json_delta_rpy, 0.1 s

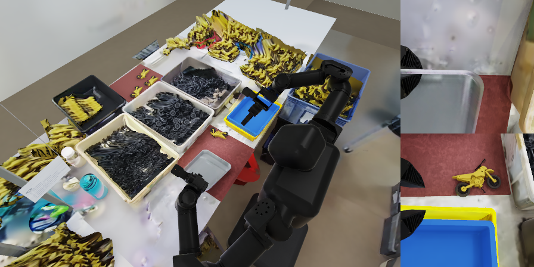R 344 -281 129, 27 30 -91, -3 -95 -32, 31. L 381 188 58, 24 -23 -94, 0 -97 24, 5. Camera 116 506 1132, 33 -46 -82, -82 -58 0

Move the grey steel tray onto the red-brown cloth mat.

{"right": {"position": {"x": 1.1, "y": 26.4, "z": -7.9}, "rotation": {"roll": 1.3, "pitch": 0.5, "yaw": 0.0}, "grip": 0.33}, "left": {"position": {"x": -1.4, "y": -14.3, "z": -9.0}, "rotation": {"roll": -0.2, "pitch": -0.1, "yaw": -0.1}, "grip": 0.00}}
